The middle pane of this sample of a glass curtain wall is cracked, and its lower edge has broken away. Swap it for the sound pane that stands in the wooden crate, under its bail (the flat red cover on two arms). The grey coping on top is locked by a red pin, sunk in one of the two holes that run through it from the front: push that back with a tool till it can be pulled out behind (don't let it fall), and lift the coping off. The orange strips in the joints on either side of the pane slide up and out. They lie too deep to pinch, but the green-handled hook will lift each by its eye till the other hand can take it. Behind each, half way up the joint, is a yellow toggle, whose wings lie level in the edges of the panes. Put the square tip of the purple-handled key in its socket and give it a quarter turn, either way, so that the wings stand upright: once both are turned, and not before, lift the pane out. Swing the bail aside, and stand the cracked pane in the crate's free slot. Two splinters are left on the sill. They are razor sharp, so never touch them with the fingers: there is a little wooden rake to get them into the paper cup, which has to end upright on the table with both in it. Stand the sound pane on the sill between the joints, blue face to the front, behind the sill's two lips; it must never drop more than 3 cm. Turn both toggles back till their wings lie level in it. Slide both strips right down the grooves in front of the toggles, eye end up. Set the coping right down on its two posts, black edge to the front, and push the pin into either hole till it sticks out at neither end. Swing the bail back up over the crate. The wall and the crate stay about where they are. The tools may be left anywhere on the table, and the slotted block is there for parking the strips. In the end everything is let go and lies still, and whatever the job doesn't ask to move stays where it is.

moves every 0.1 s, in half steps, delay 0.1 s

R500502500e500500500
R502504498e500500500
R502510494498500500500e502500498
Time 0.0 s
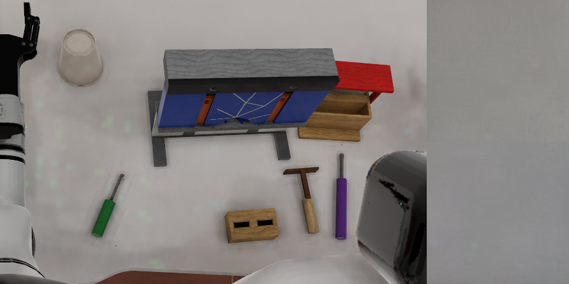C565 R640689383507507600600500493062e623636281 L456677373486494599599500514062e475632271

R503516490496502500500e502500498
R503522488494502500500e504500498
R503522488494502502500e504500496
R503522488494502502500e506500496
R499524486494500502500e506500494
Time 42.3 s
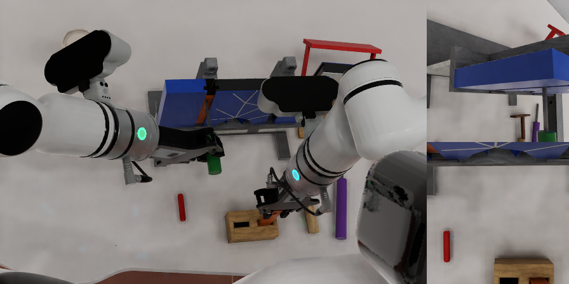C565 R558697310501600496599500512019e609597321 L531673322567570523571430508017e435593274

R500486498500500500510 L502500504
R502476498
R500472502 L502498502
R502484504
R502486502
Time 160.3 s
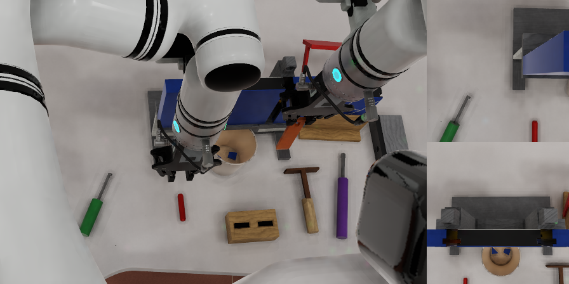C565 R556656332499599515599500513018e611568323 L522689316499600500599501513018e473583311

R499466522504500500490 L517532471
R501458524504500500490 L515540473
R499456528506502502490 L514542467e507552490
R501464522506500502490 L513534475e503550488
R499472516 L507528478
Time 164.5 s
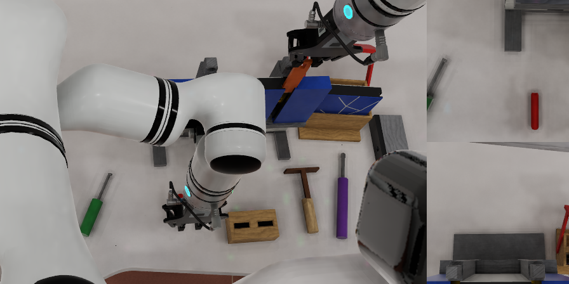C565 R556651346497598522599500511018e612565322 L527704305500600500599500512018e477602306

R498552498
R498546498
R498534498
R500524498
R500512498500498500514
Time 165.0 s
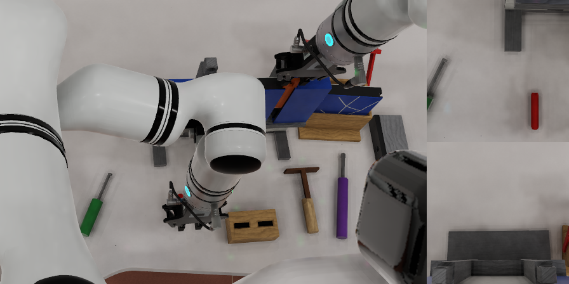C565 R555661346497598522599500512018e612570323 L527704305500600500599500512018e477602306

R500506500500498500510
R504476498500500500540
R508450498500500500535
R530472491496500500523
R553508479492502498506
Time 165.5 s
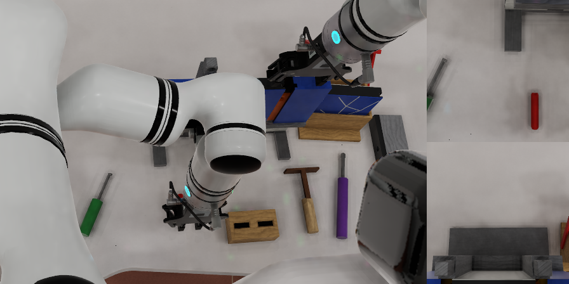C565 R558657344497598520599501512061e614569323 L527704305500600500599500512018e477602306

R565526471490504498500
R543516482494502500500
R544522490494502498500
R550532490494502498500
R561540487494504498500
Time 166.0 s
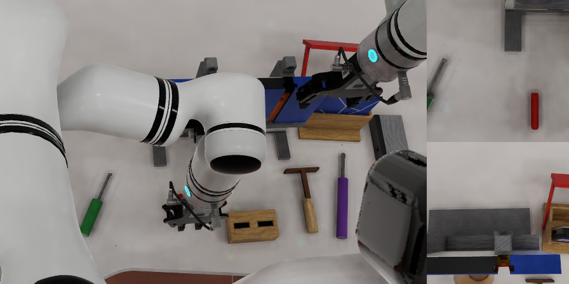C565 R571664338499599512599500510061e625571321 L527704305500600500599500512018e477602306

R542526494
R544528498498502500500
R548536500496500500500
R562546497
R540530502
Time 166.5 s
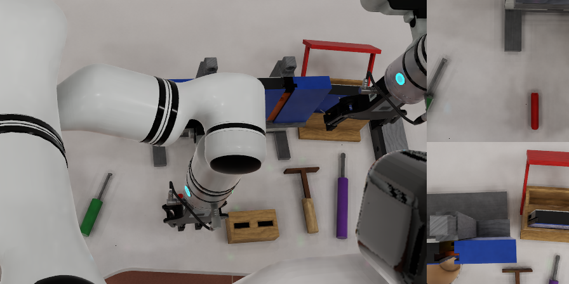C565 R583673336499600508600500509061e635576318 L527704305500600500599500512018e477602306

R542530500498502500500
R548536500496500500500
R564546497
R542530502
R542530500498504500500
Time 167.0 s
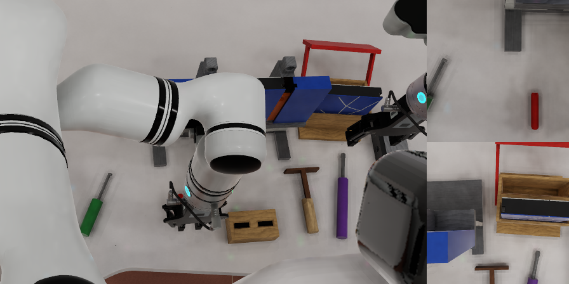C565 R594682334500600505600500509061e643580313 L527704305500600500599500512018e477602306

R548538502496502500500
R564546497
R542530500
R544530498498502498500
R546534502
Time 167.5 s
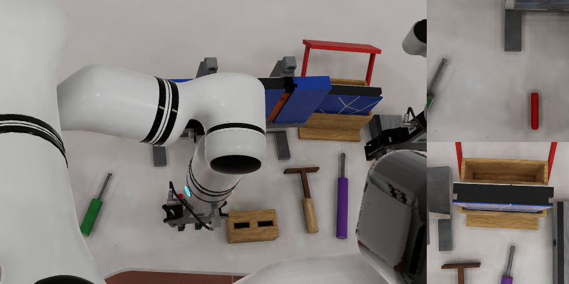C565 R604691334499600503600501509061e649584308 L527704305500600500599500512018e477602306

R550534498496502498500
R538526500
R526518501
R522516499
R522514501500502500500
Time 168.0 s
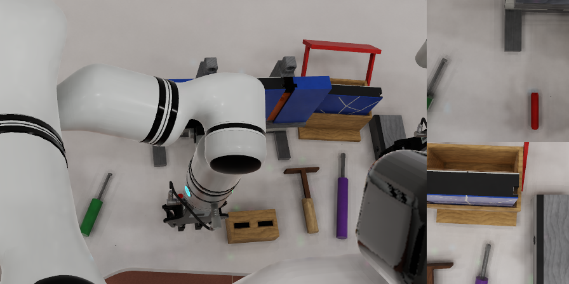C565 R613698333500600501600500508061e652586305 L527704305500600500599500512018e477602306

R520512501
R516510501
R514508501498500500500
R516508501
R514508501
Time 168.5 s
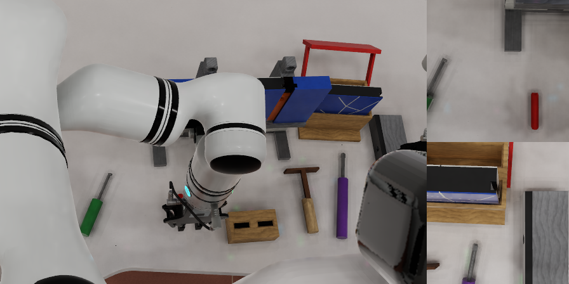C565 R617700333500600499600500507061e653588304 L527704305500600500599500512018e477602306

R510508502
R506504502
hold
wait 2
R500518502
R500534502
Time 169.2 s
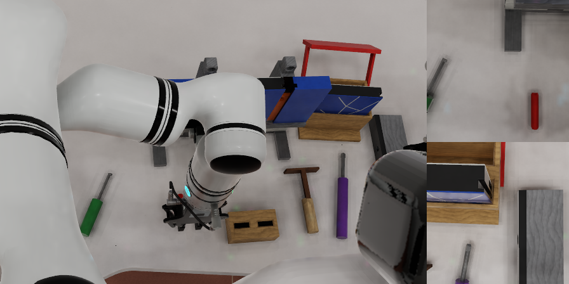C565 R618703333500600500600500507061e653590303 L527704305500600500599500512018e477602306

R498544498
R498546498
R498542498
R498536498
R498520500500498500460
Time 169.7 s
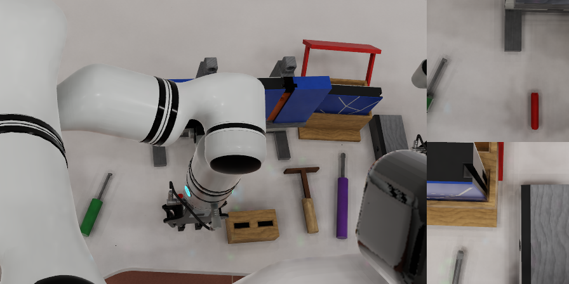C565 R618713333500600499600500507061e651596304 L527704305500600500599500512018e477602306

R498508498500498500460
R500500500500500500460
R500500500500500498460
R500474500500498498460
R500446500
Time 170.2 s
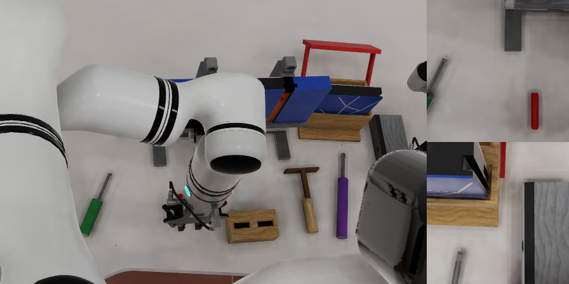C565 R618712332500600498600500508052e651594303 L527704305500600500599500512018e477602306

R506410498502486500490
R510388494502472500490
R513382487502466498490
R515382487504464498490
R515382485502462498490
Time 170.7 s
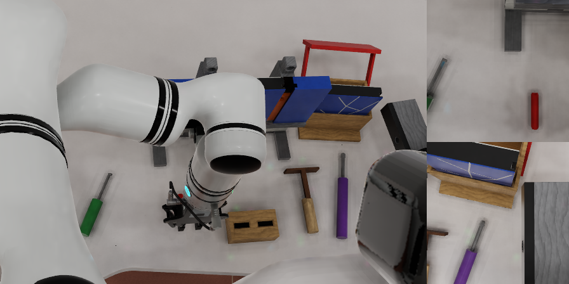C565 R618687328500600499595501532052e656577301 L527704305500600500599500512018e477602306

R515382485502462498490
R507390488502462498490
R502396490502464498490
R476416501502464500490
R454434510502462500490
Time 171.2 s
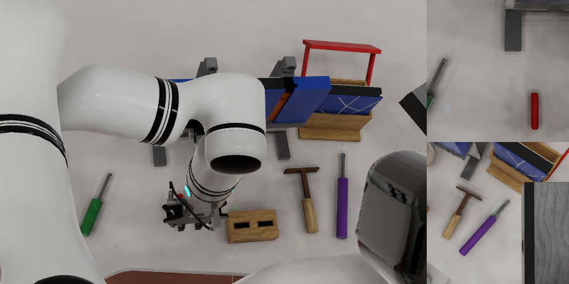C565 R617661324500600499578500563052e657560296 L527704305500600500599500512018e477602306

R437460517502466500490
R429480524502470500490
R427488522500472500490
R427492524502472500490
R427494524502472500490
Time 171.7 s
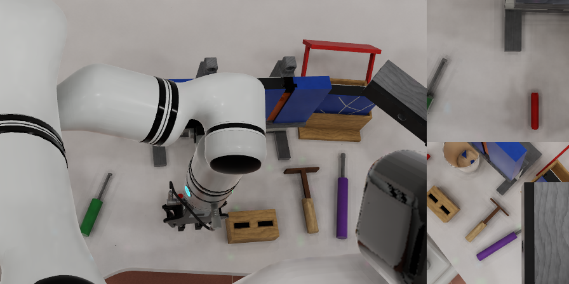C565 R601655329501600500559500581052e648560306 L527704305500600500599500512018e477602306

R427494522500472500490
R449496515500482500490
R449496515500482500490
R441496521500478498490
R425494524502474500490
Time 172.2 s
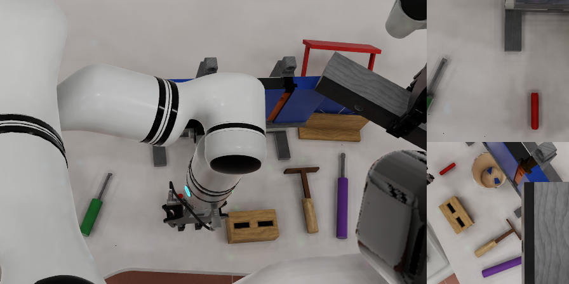C565 R586654334501600499542500591052e636563315 L527704305500600500599500512018e477602306

R451496514502482500490
R451496514500482500490
R441496521500478498490
R425496522502474500490
R449498513500482500490
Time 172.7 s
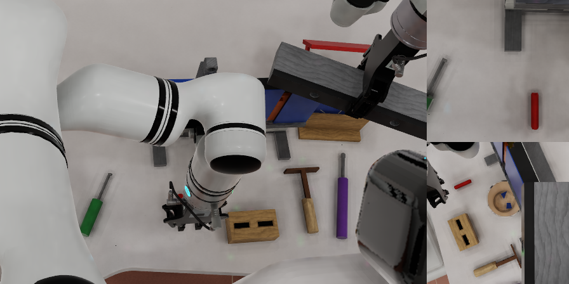C565 R570653338501600500523500597052e621565321 L527704305500600500599500512018e477602306

R451496512500484500490
R441494517500478500490
R427494520500474500490
R449496513502484500490
R450496510502486500490
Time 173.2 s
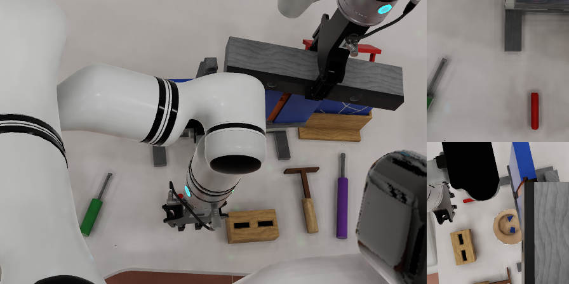C565 R557652342500600500507500600052e606567323 L527704305500600500599500512018e477602306

R449496517500482500490
R449496515500482500490
R458496508500486498490
R466496506500490498490
R474498505502492500490
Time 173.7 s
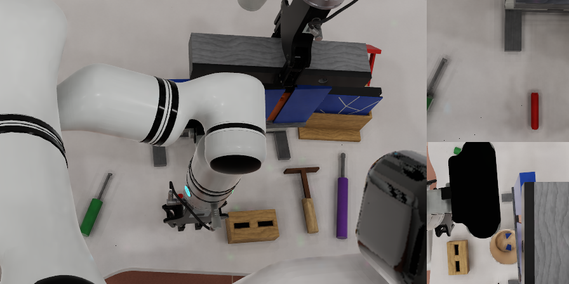C565 R546651346501600500493500600052e593568322 L527704305500600500599500512018e477602306

R482504503502494500490
R486506505
R486506505500496500490
R486506505500494500490
R488508505
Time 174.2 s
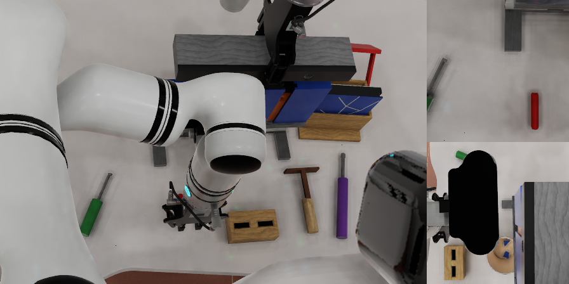C565 R543653347500600500489500599052e588569320 L527704305500600500599500512018e477602306

R488508505500496500490
R492504502
hold
hold
hold
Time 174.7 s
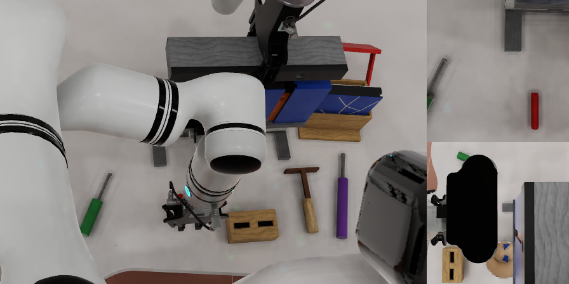C565 R541654347500600500487500599052e586571320 L527704305500600500599500512018e477603306

R500504502 L499518520
R500512500 L496534540
R502518500 L495540528
R502522500 L498540506
R502522500 L502536496
R500522498 L502530498e501532480
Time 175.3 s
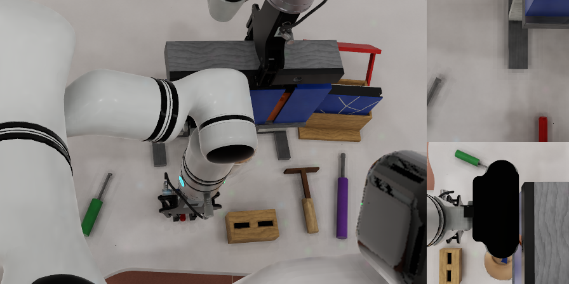C565 R541658347500600500487500599052e586572320 L526713311499600500599501512018e478606304

R500520500 L504518498500500498481e497528482
R500518500 L500508494500498500481
R500512500500500500514 L498502498500498500491
R500506500500500500511 L498502498500500500492
R500478500500500500510 L500476500500500498492
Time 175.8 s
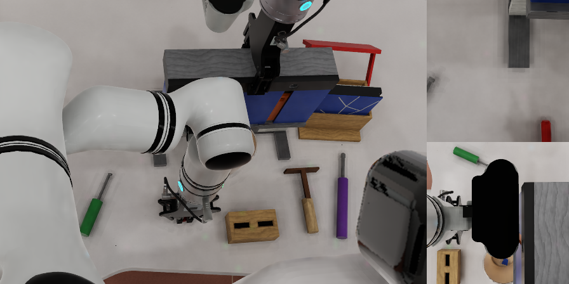C565 R541661347500600500487500599059e587573320 L527715310500600500599500513008e476608302

R502454500 L500452502
R527454513506500504460 L499440514503500488492
R553468523510500505460 L499438522505500478492e429472489
R568476531510500507460 L493442524503498478492
R570484533510500507471 L493448520503498480492
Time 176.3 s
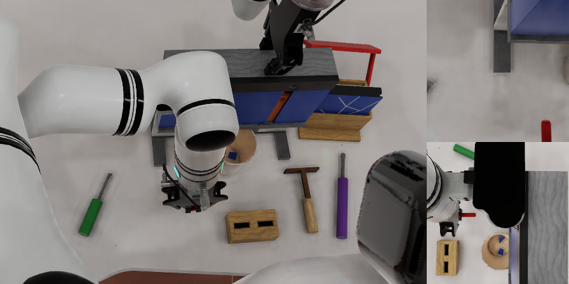C565 R549653349497600505485495599018e598569322 L529701313514599501598486512008e467603301

R572492532510502507483 L497450520503498478492
R574498532510502507500 L497452520503498478492
R553498523508502506500 L495468514501496486492
R553498523508502506500 L497466512501498484492
R559500527510500507500 L503456514503500478492
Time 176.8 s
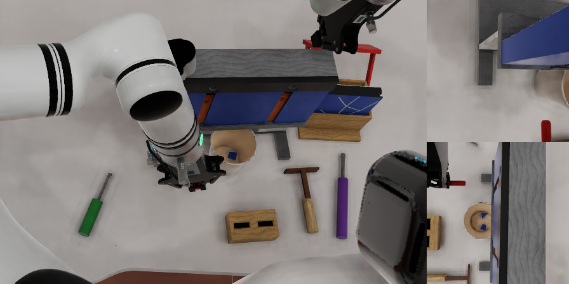C565 R563652355491599513486486598000e619568322 L530690316531595503594469511008e454597296

R576502532510500505500 L497450520503496478492
R555500521508502506500 L495468512501496486492
R553508519508502506500 L497466512501498484492
R559516521510500507500 L503456514503500480492
R575522526512500507500 L501450520503496478492
